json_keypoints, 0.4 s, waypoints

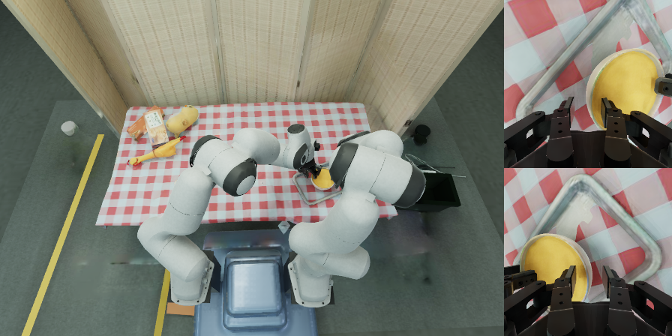R 389 -405 67, 16 34 -93, -35 -86 -37, 32. L 416 -284 53, -16 -33 -93, -36 -86 37, 32. Camera -196 -18 1246, 48 1 -88, 1 -100 -1
{"right": {"points": [369.5, -445.7, 178.7, 397.8, -382.7, 77.2, 379.7, -427.3, 57.7]}, "left": {"points": [435.7, -244.8, 165.0, 407.2, -306.7, 62.8, 425.8, -262.0, 43.8]}}

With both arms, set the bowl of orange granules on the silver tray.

{"right": {"points": [354.3, -461.7, 230.2, 380.7, -397.9, 128.7, 362.2, -442.1, 109.3]}, "left": {"points": [447.9, -225.0, 228.9, 421.5, -288.9, 127.4, 439.9, -244.0, 107.8]}}
